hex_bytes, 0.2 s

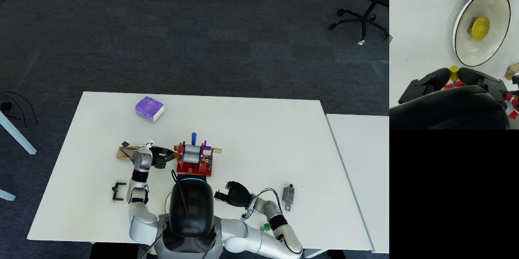R 132 949 313, -52 82 24, -84 -54 2, 11, tips -13 76 127, -13 95 124, -50 43 60. L -64 916 480, 99 1 -13, 9 68 73, 21, tips 6 67 124, 8 95 129, 45 40 55. Camera 1053, 2 83 56, 100 -3 0

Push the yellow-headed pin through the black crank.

7808847F16C281E95DFFF800800800800800800800800800800800800800800800FFF800800800800800800800800800
